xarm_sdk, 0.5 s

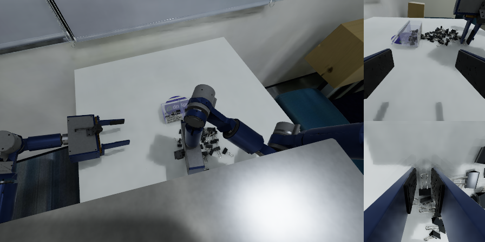R 314 -93 18, 0 0 -100, 100 -10 0, 19. L 464 124 85, 11 -93 -35, -99 -12 0, 86. Base. Head -14 58. Camera 117 -14 655, 51 -13 -85, -24 -97 0
right.set_servo_cartesian([314.5, -93.4, 17.9, 179.8, -0.3, 84.4])
right.set_gripper_position(192)
left.set_servo_cartesian([463.8, 124.0, 85.5, -179.5, -69.4, -83.5])
left.set_gripper_position(850)
base.move(0.0, 0.0, 0.0)
head.move(-14.1, 58.0)

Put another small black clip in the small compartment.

right.set_servo_cartesian([314.3, -93.2, 13.0, 179.8, -0.2, 84.4])
right.set_gripper_position(188)
left.set_servo_cartesian([464.0, 124.2, 85.3, -179.6, -69.3, -83.4])
head.move(-14.0, 57.9)
